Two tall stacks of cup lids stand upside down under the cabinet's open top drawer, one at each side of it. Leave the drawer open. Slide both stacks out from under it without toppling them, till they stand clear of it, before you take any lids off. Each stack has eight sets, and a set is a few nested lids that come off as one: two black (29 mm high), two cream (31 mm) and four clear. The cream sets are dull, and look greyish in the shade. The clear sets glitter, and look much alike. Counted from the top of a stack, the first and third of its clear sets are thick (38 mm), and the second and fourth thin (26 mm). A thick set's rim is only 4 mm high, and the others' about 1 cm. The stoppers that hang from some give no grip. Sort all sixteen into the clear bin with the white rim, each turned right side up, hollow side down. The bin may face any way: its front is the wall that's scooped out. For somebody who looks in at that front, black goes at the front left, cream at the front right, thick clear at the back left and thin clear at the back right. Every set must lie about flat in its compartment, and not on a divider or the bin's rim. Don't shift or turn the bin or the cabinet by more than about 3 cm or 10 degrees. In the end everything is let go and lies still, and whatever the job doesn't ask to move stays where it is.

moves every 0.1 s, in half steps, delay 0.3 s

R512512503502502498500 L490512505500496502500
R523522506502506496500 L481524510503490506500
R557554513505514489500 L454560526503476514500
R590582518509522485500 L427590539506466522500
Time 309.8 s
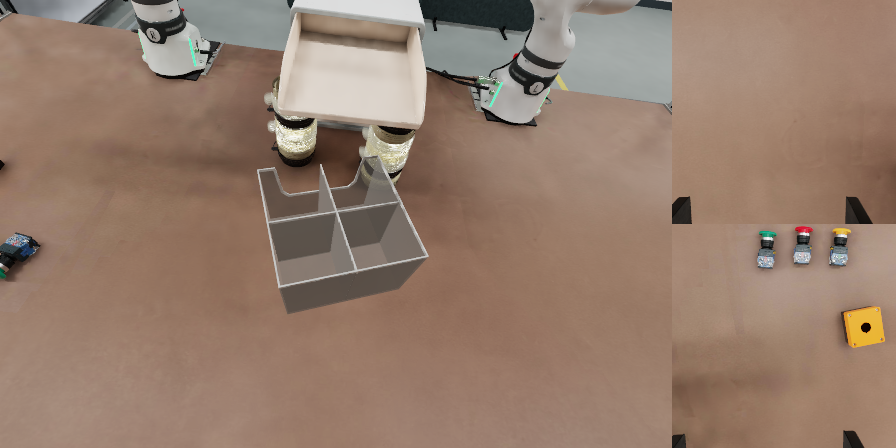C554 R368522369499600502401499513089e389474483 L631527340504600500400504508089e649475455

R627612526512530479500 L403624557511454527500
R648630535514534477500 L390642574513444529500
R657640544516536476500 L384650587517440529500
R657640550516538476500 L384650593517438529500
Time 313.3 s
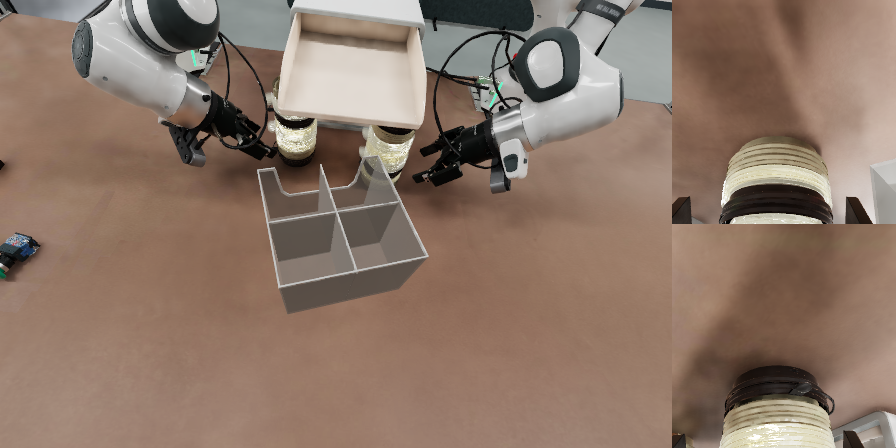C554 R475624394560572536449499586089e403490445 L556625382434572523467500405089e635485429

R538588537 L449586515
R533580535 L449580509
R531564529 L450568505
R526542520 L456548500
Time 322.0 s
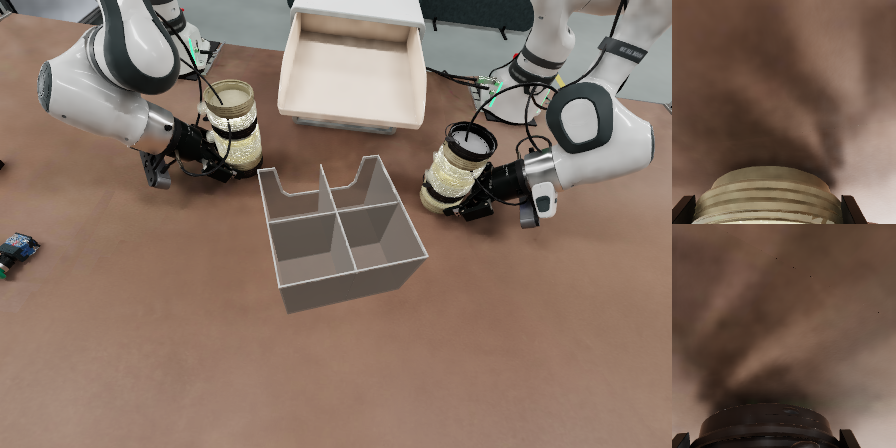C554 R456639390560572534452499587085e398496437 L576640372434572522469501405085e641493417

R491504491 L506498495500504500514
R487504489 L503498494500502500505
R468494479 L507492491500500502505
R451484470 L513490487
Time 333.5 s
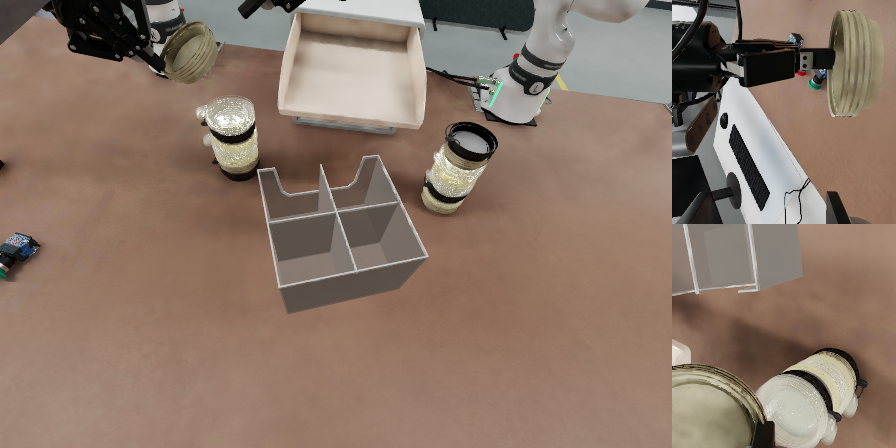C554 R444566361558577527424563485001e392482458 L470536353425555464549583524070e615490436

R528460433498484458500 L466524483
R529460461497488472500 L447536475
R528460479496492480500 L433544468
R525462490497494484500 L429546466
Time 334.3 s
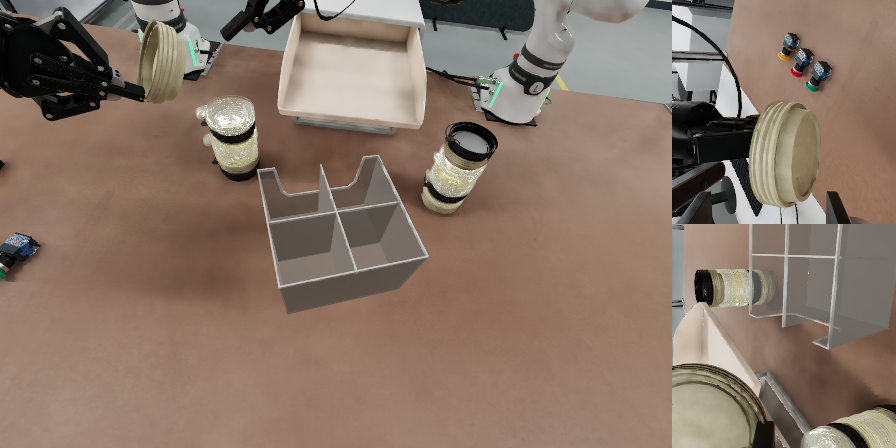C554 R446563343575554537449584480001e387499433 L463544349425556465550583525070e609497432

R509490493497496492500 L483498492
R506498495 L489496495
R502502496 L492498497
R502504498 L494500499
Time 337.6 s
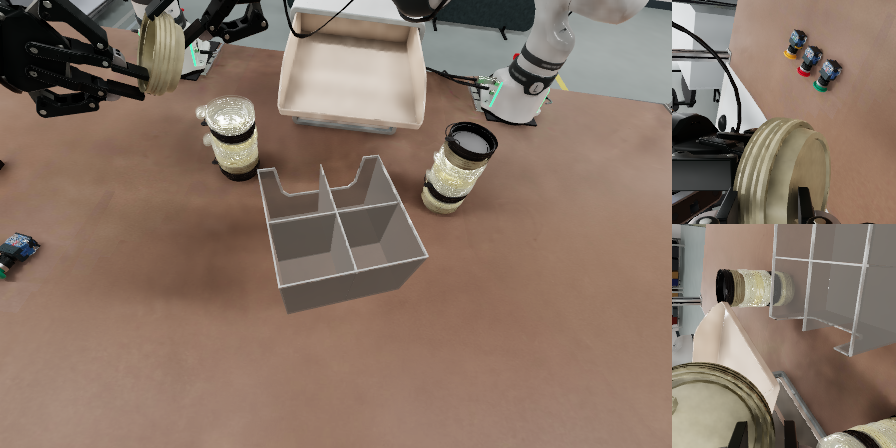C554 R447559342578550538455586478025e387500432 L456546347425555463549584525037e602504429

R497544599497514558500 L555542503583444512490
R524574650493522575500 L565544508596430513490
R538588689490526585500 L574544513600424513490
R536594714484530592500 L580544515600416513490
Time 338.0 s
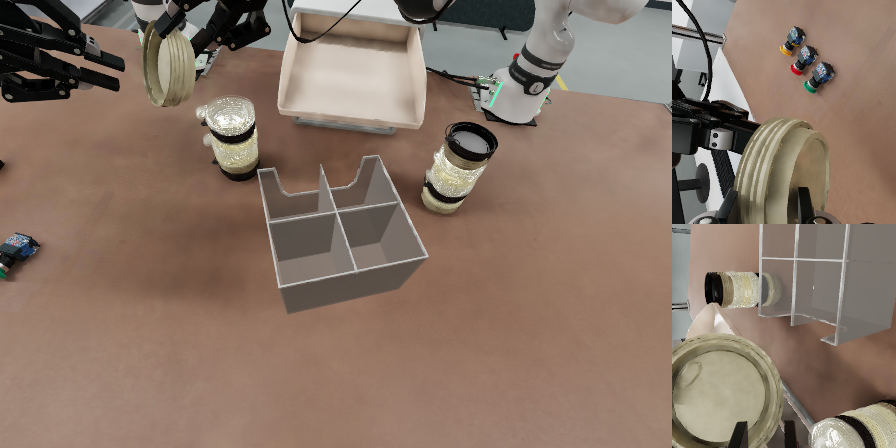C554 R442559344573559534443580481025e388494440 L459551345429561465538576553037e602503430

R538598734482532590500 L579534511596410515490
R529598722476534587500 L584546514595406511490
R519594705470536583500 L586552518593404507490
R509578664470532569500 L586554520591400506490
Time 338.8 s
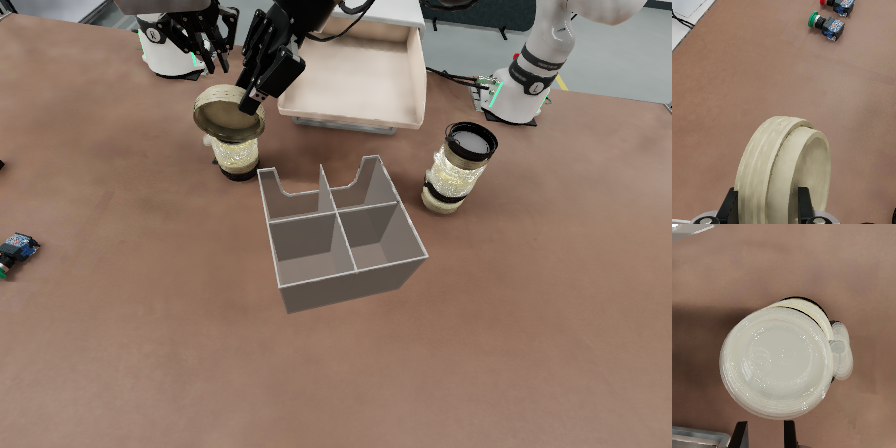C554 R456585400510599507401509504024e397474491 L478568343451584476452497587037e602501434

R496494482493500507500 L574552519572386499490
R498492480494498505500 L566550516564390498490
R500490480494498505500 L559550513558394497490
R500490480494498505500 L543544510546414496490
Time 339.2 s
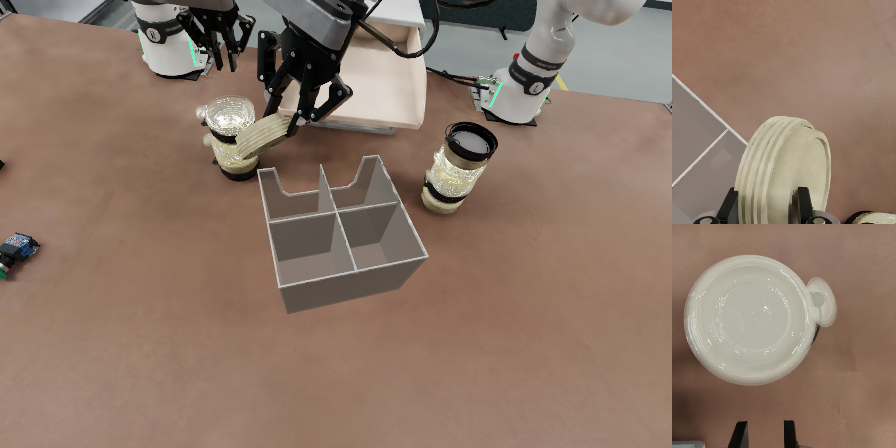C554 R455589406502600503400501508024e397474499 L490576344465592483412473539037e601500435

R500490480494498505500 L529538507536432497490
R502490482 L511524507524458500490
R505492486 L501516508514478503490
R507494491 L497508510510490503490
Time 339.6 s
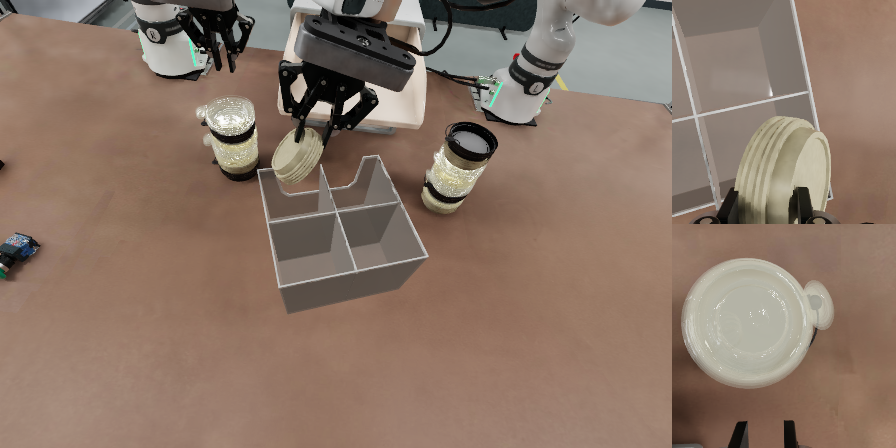C554 R454588405500600501400500508024e397474499 L499582344475596489405474486037e600501435

R506498495 L495504513509496505490
R504500500 L497504510509498505490
L499504510509500505490
L501504508506500503490
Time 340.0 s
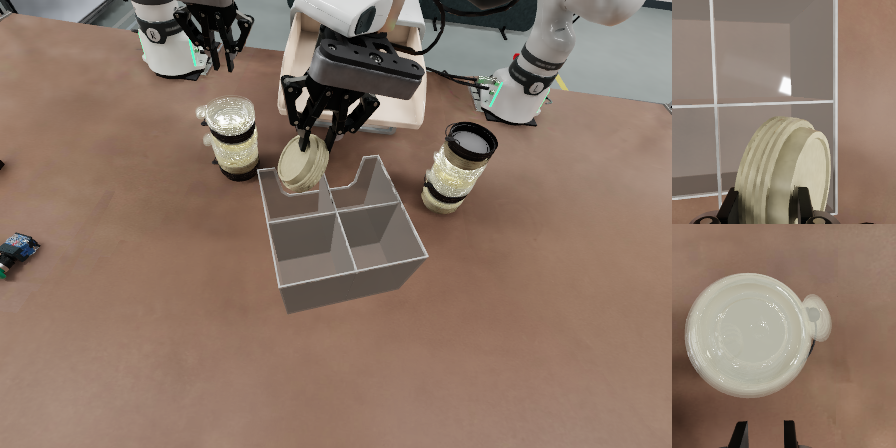C554 R454587403500600499400500508024e397474499 L499583344477597490406475476037e599503435

R500504500 L500504504
R500504500 L500504504
hold
hold
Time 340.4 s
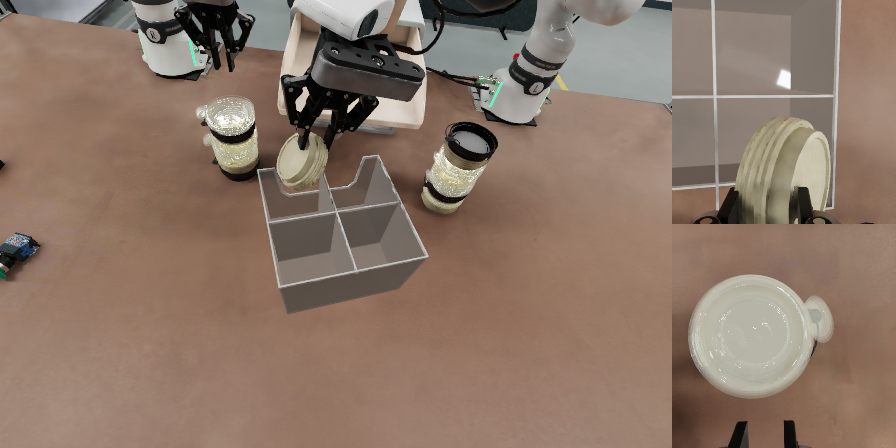C554 R455587403500600499400500508024e398474499 L499583345475597493407474473037e599503435

hold
hold
hold
hold
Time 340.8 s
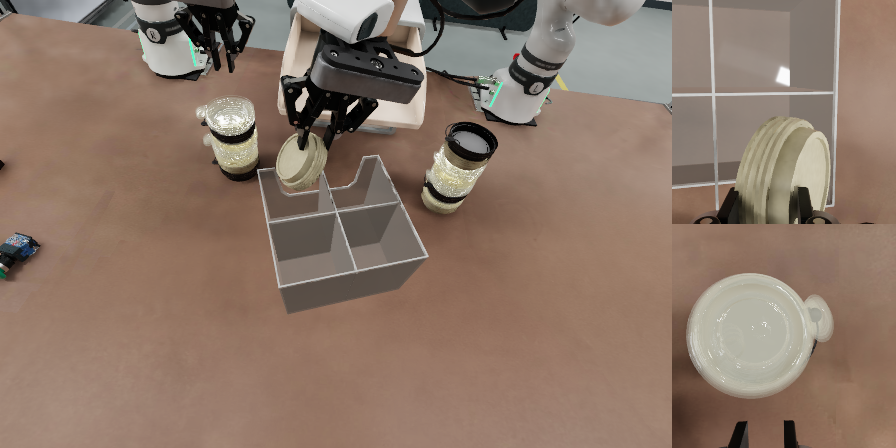C554 R455587403500600500400500508024e398474498 L499584346475597493407474474037e599503434

hold
R493504493 L500510500
R489510485 L500520500
R476526462 L494548497500500498490
R467540443 L487574495
R463550429 L481598490500500498490
R463556427 L475614488500502498490
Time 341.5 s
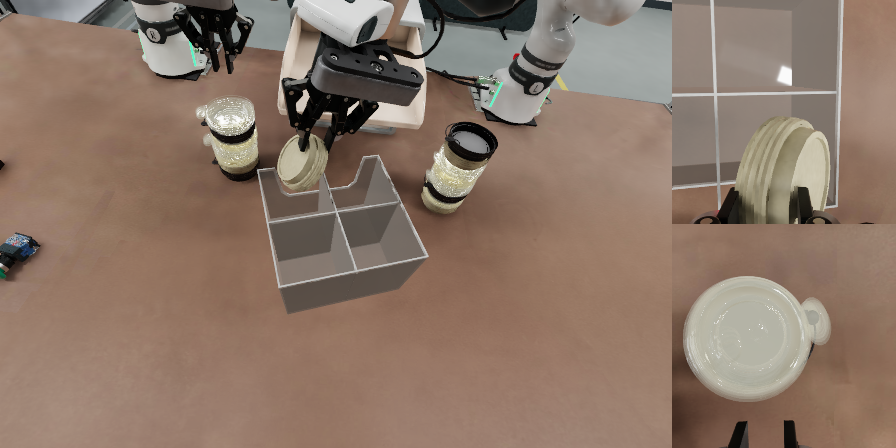C554 R453588402499600500400499508024e398474496 L500586346476597494407475474037e598504434

R477554444502496496500 L473606488
R488550461502494496500 L473590486
R498540478500494496500 L474564484
R503532488498494496500 L476544482
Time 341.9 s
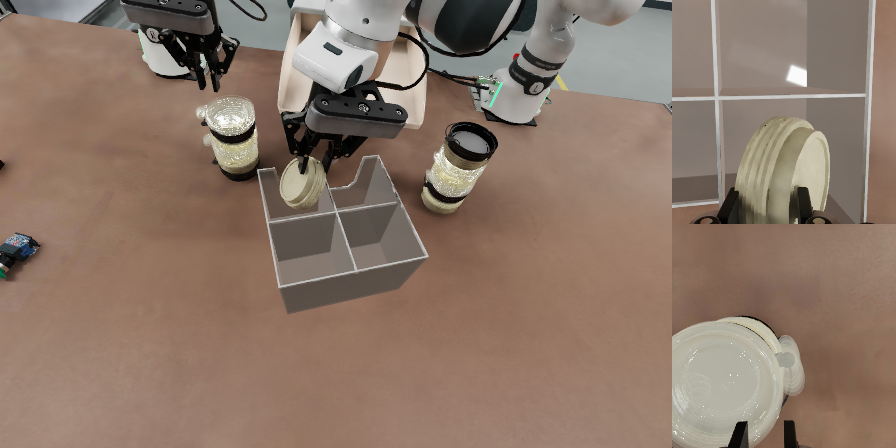C554 R447595393498600500401498510024e399474488 L499602346479598495406479475037e595509433

R503518494498494498500 L478528484
R502510496496494498500 L481520486
R500504496496496498500 L481512488
R502502498496496498500 L481506488
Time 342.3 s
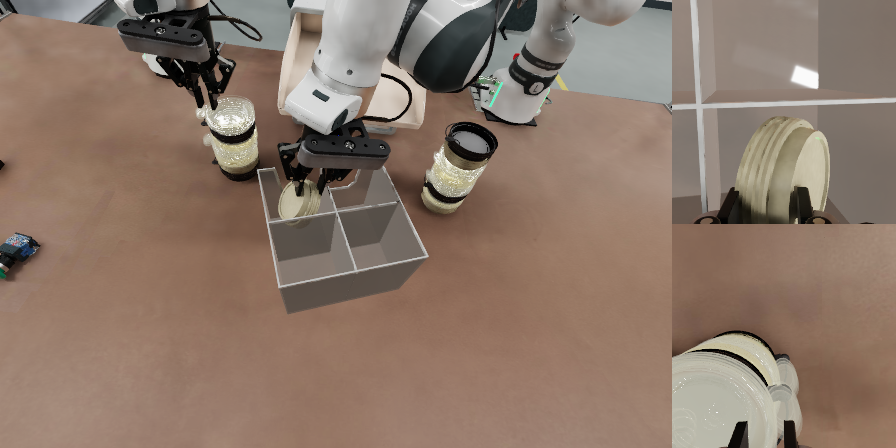C554 R446601390499600502400499509024e400474482 L498612345480598495405479475037e592514431

L483502490
L483498490
R500504500498496498476 L483498490
R498504502498496498476 L485498489
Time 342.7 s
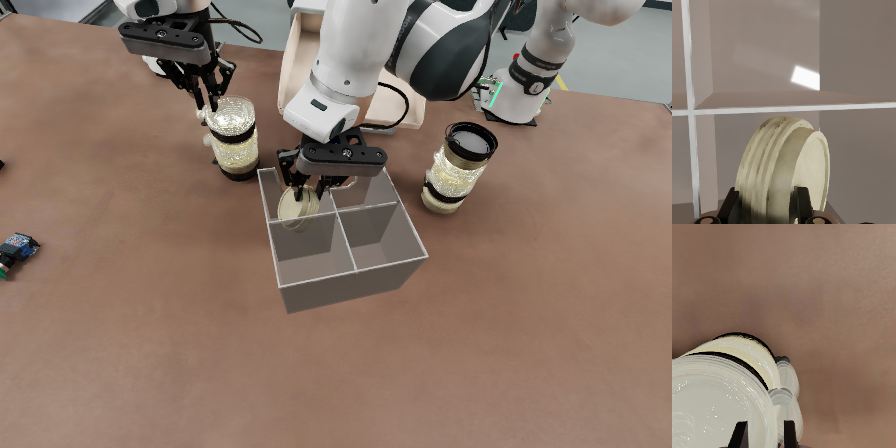C554 R447601390499600501400499509024e400475482 L497614345480598495405479475037e592515430

R498504504500498498476 L487500489500500502514
R499502506500500498492 L491502493500500500507
R499502506 L496502496500500500507
R499500506
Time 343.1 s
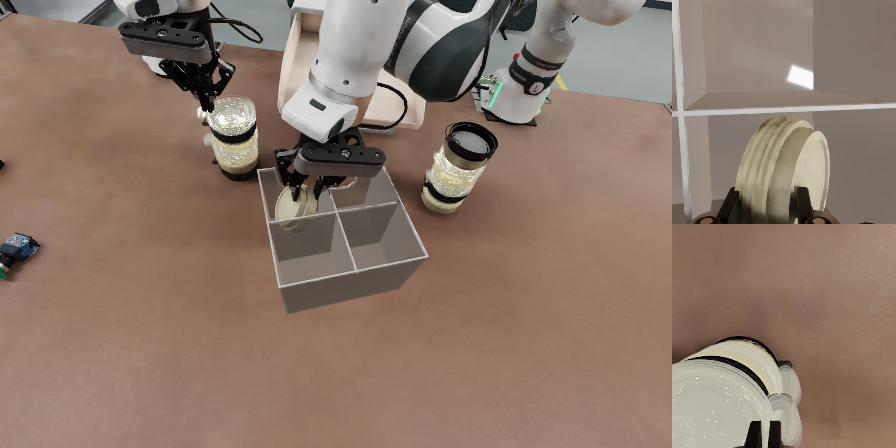C554 R447601389499600500400499507003e400475482 L496613344478597495406478475037e592516430

R499500506 L504494504
R501498506 L506484503
R501490506 L511462505
R501482506 L517442506
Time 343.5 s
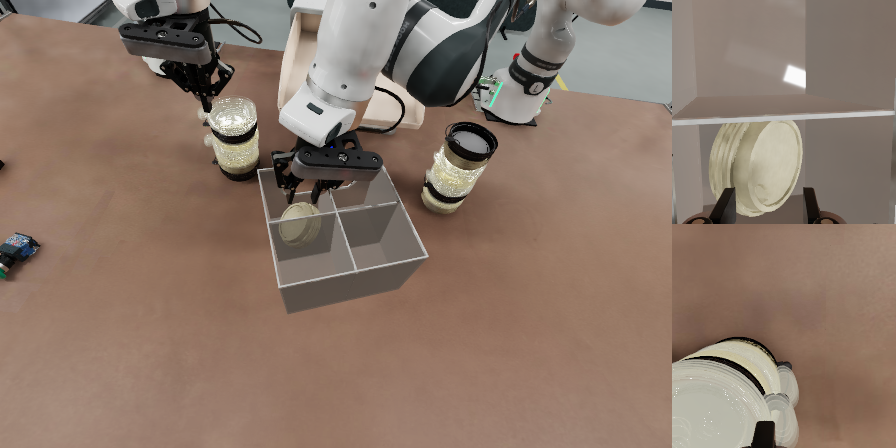C554 R447601389500600500400500507001e400475482 L495614344477597495406477475044e591517429

R501468506 L523410510
R501454506 L530380515
R501424506 L520364520505508508500
R503398506 L510362525506514518500
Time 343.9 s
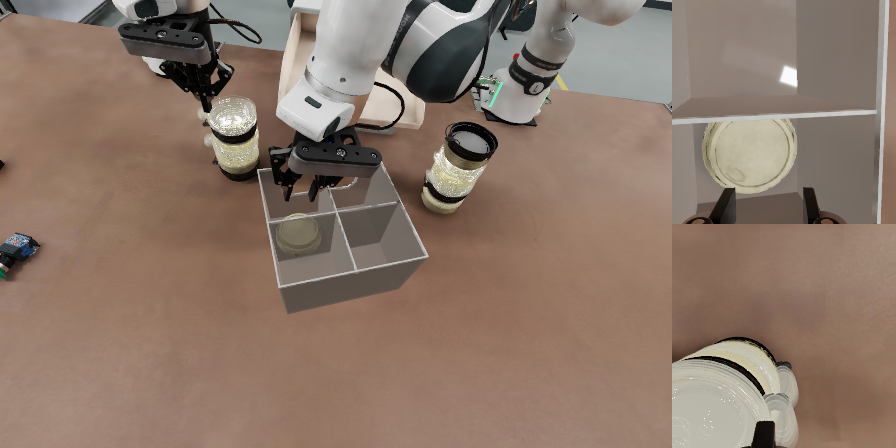C554 R446601389500600500400500507001e399474483 L493609343476597494406475476044e593515429

R506382497499502494500 L485362534509528537500
R505376491499504488500 L464364545515538553500
R500388476493508472500 L451362553516544567533
R495400462490514457500 L443356555513546575533
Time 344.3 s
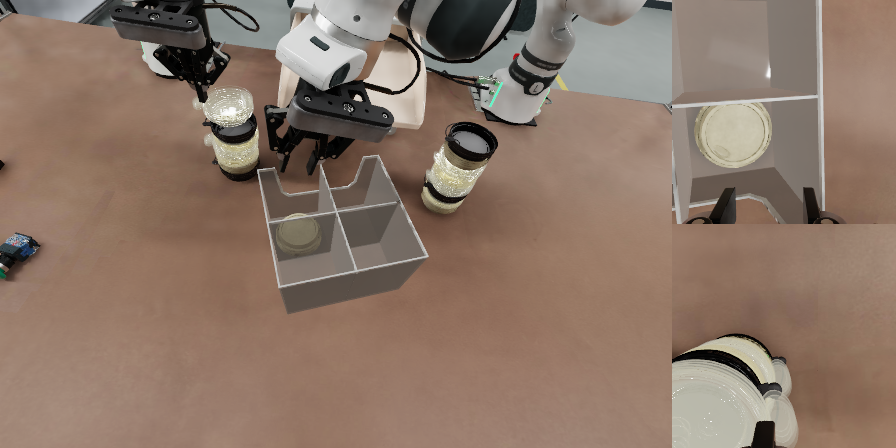C554 R445592390499600499400499507001e398474488 L491589343467594497408467481044e597509429

R485406445486518439500 L437352556507544580531
R478406432483522427500 L431352557504540582518
R471406426481524421500 L433362554499534576505
R471404424483526419500 L433374552497530573500
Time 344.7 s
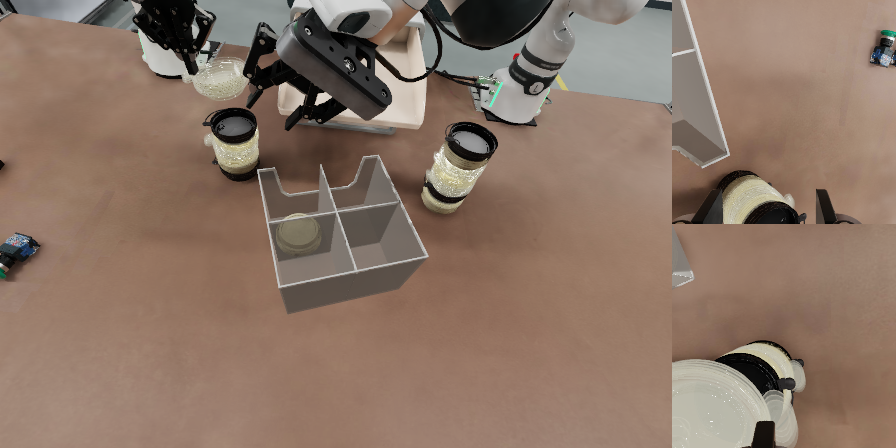C554 R445577384518598494403518513001e395473495 L480566348434574515425434499071e605505425

R480412434485522427500 L436406548497522555500
R489420441488518435500 L438438542498516540500
R500440460494510452500 L433480538500510522500
R510456475497504468500 L427508537501506512500
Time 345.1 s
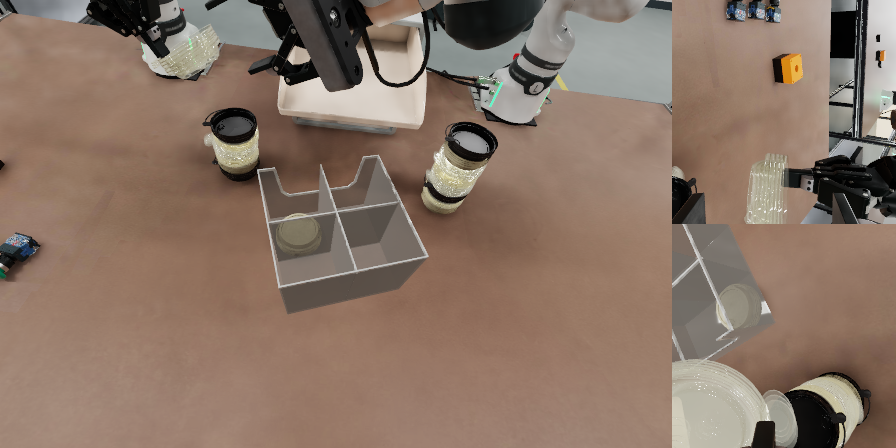C554 R439565372555582481421558521001e390473498 L469546354414543527458410510076e609504421

R517470484498502482500 L423526533503502506500
R521478488499500490500 L417532532
R519482490499498492500 L426528529
R517482490499498494500 L436522524
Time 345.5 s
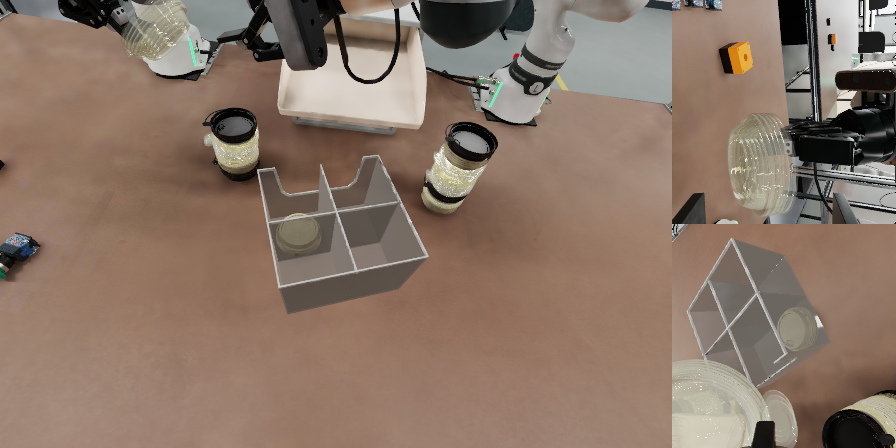C554 R436559368568569475435572523001e387473497 L462543358412535531467406511076e607508420

R513484491499498494500 L457514518
R513484491 L473508513
R511484491 L485506509
R509488489 L489506511
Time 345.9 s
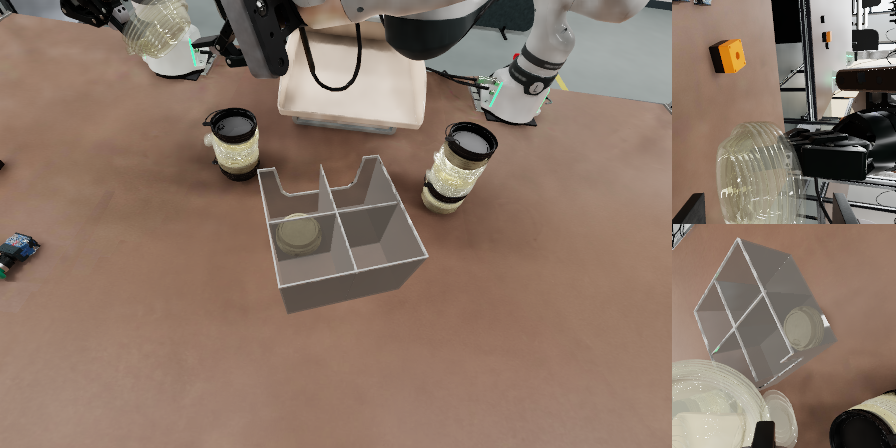C554 R438559368569569475435573523001e387473497 L453546361411533531469406512076e602513419

R505492489 L489506513
R501498492 L489508513501498494500
R499504494 L491508513
R500506496 L493508509
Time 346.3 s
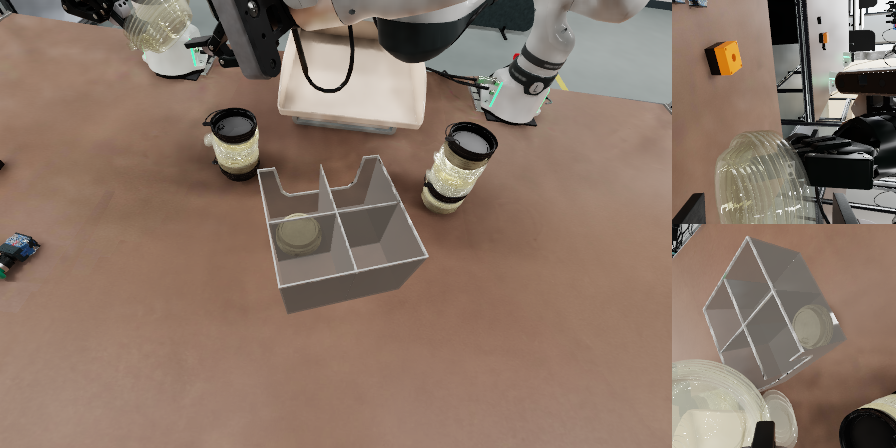C554 R439556368570567475437574522001e387473497 L452546361411532531470405511076e601515419

R498504498 L498508504
L502508500
L504506496
L504504496
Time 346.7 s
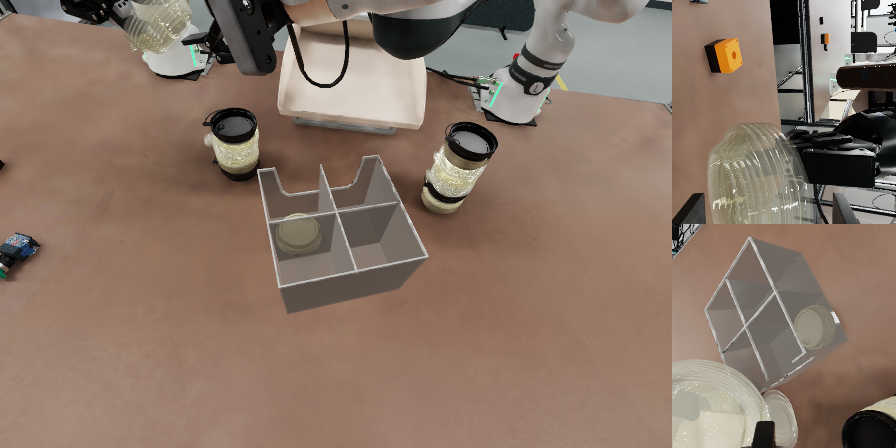C554 R439557367570567476437574522001e387473496 L450546363411533531468406510076e600515419

hold
hold
hold
hold
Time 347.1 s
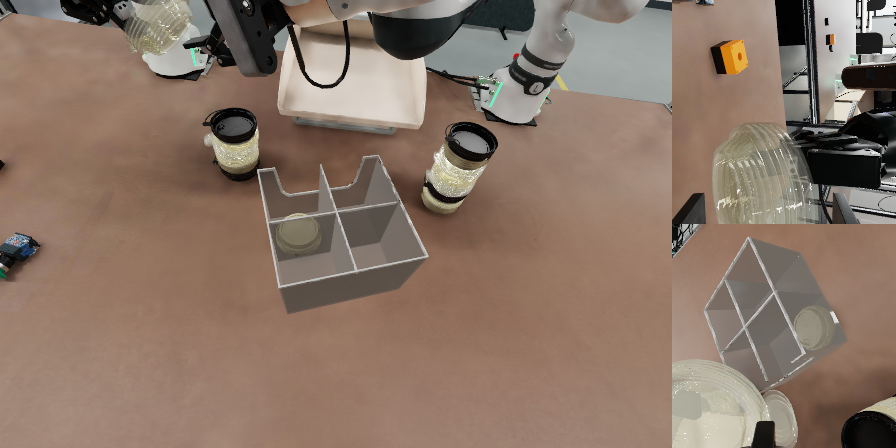C554 R439557367570567476437574522001e387473496 L451547362411535530467406511076e600515420

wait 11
L500500502502502500460
L500500500500502500460
L500500500500500500460
L500500498500500502460
L500502498500500502460
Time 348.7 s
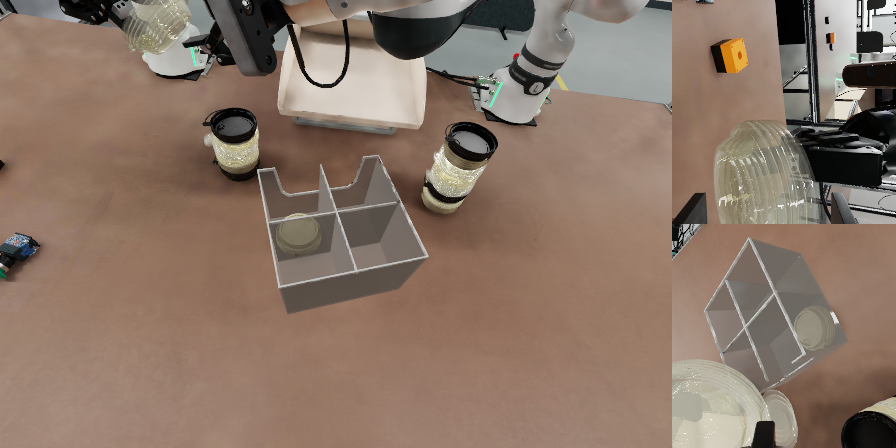C554 R439557367570567476437574522001e387473496 L451547363411535531467406511058e600515420

L500502500500500502460
R502502502500500500524 L500502500500500502460
R502502502500500500524
R500500504500500500524
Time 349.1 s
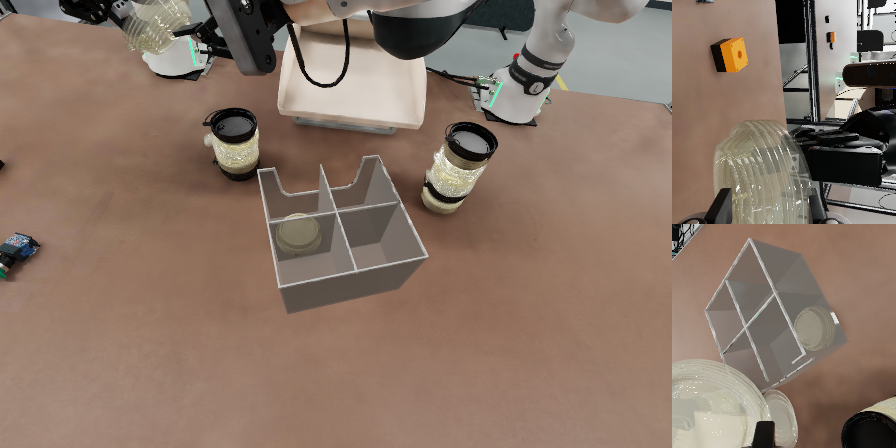C554 R439557367570567476437574522001e387473496 L451547362411535531467406511048e600515419

R496498504500500500510
R479482510 L504494498498500500490
R461468516 L508494497
R458474528503500510500 L533506485481502492490
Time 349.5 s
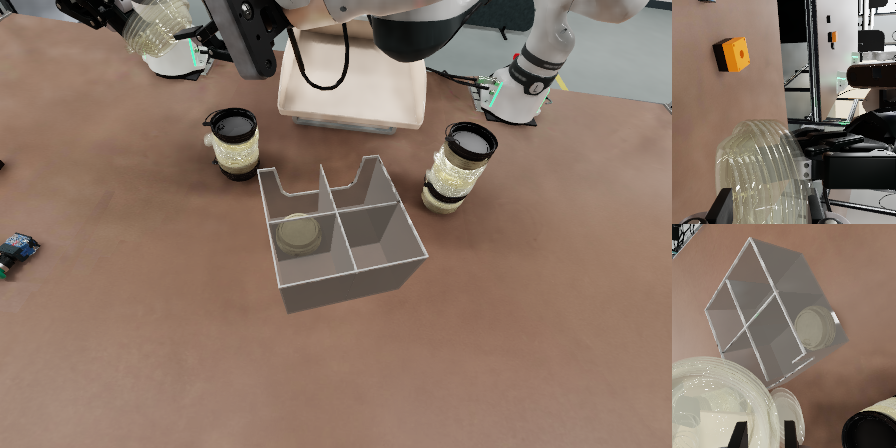C554 R439556367570567476437574522025e387473497 L451548362412535531467406511047e600516419

R460488542504498518500 L558520475466504483490
R494538565508494539500 L604542456445510465490
R526584584509490555500 L642554447429516450490
R558628601513486571500 L674562444420524439490
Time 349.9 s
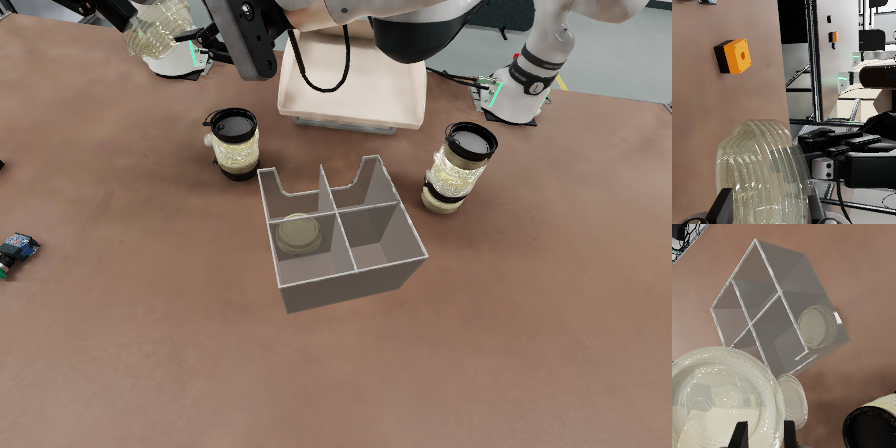C554 R435552369570568476436574520024e388474500 L452550360412538530465408517047e601514420

R570650608513484579500 L690564444418530433490
R570656610514482583500 L698568448421536429490
R566654604514480583500 L698570450425540425490
R556634581513482571500 L696572450433546422490
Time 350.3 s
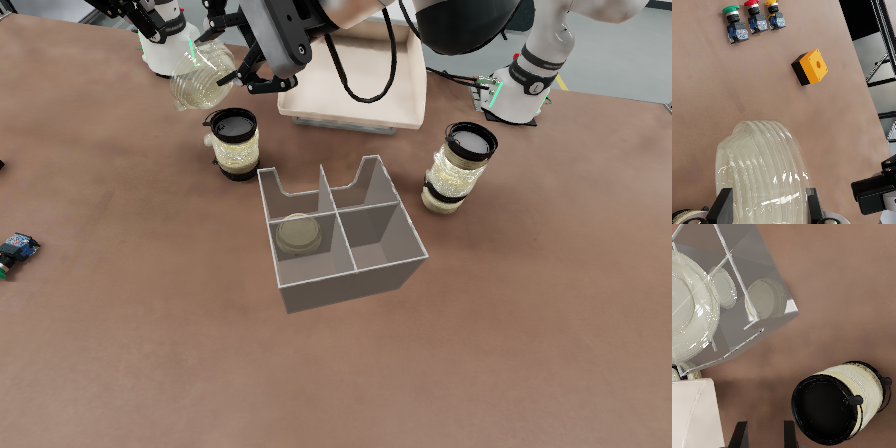C554 R443567384548587487415550518024e391474505 L471560349429568517448433553046e604509422

R550618560511484559500 L694572448438550419490
R534584525510488539500 L688568449446552419490
R522554502508492525500 L682564447454552420490
R512526481505496514500 L653548460467544431490
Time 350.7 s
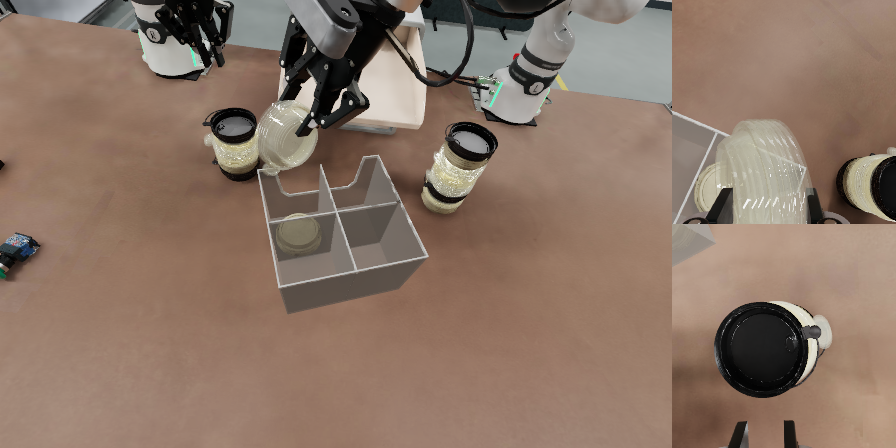C554 R453588403511599497401511510024e397474504 L498572338464593497447482583046e607502426

R508508473503500508500 L628534470477534442490
R506500473 L587516486487522463490
R506498477 L556504495492514477490
R506498481 L536496501495508486490
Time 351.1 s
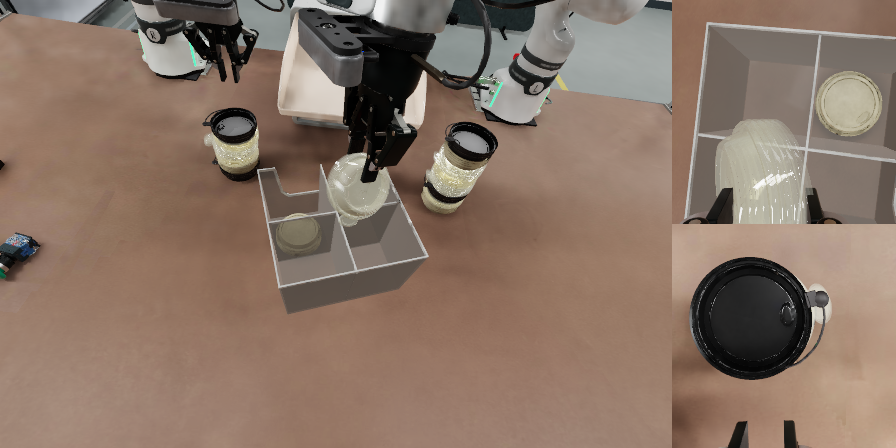C554 R455595406502600500400502507024e400474498 L520582329497598482468516593046e606501427

R506500483 L528492503497504490490
R507502485 L525492506497502494490
R507502489 L525492506497502494490
R505504493 L525492506497502494490
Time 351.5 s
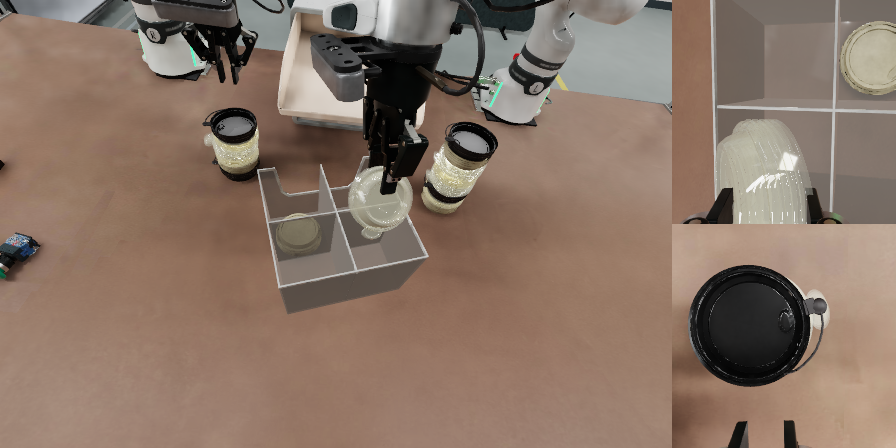C554 R455594404500600500400500508024e400474496 L524583328503598479474521594046e606501428

L521490506
L515490509
R496498502 L511490509
R496496502 L507492507
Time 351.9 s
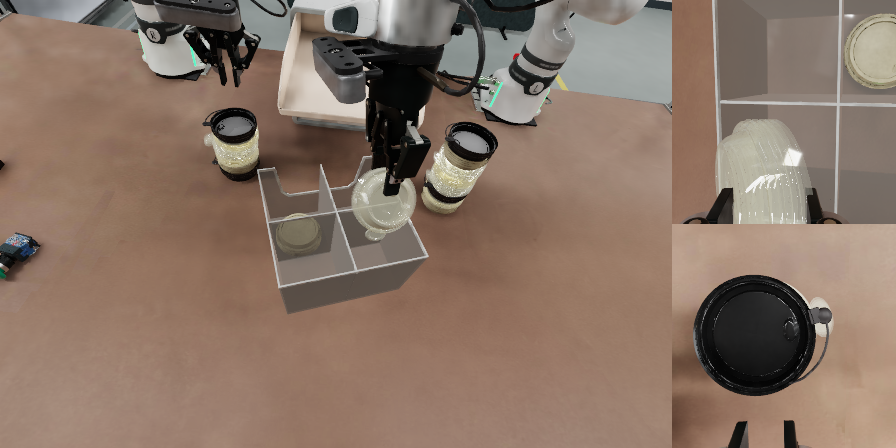C554 R457595403500600501400499508024e401474494 L526584328505597478475522594046e606501429

R496496502 L504498504
R496496502
R496496502 L498504498
R496496502 L496504496
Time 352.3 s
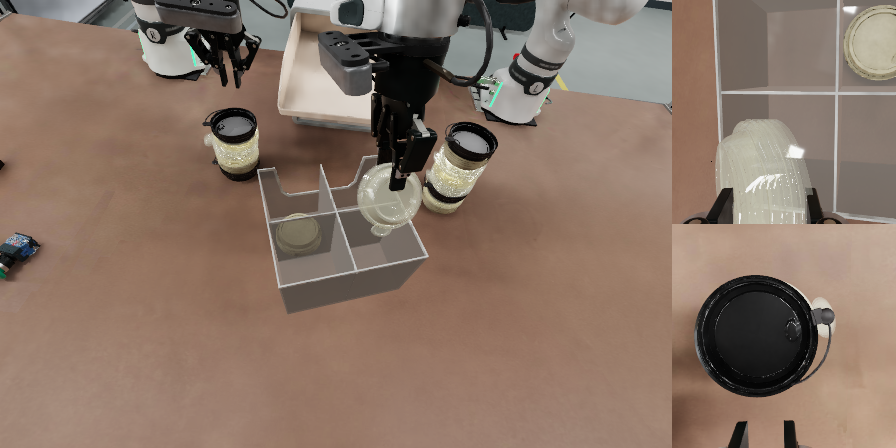C554 R457595403500600501400499508024e401474493 L528582329505597478475522594046e607499430

R496496502 L495502494
R496496502 L493502495
R496496502 L493502495
R496496502 L493502495
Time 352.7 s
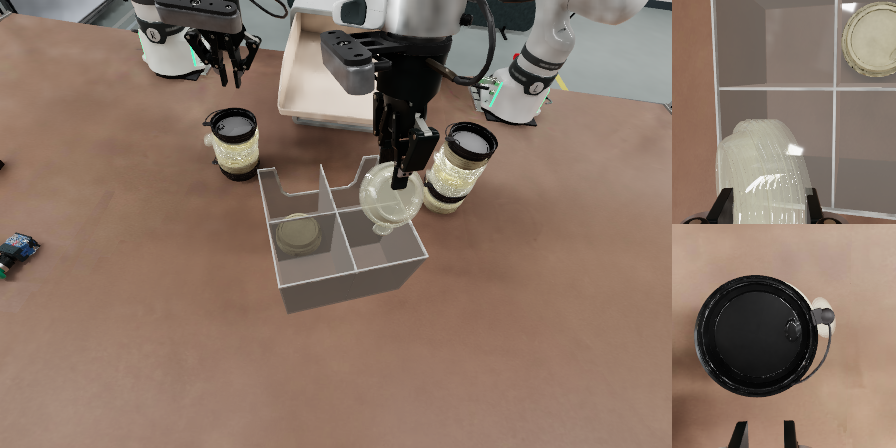C554 R457595403500600501400499508024e401474493 L528582329506597478475522594046e607499430

R496498502 L493502495
R496500502 L493502495
R496502502 L493502495
R498502504 L493500495
R498504504 L493502495
L495502494
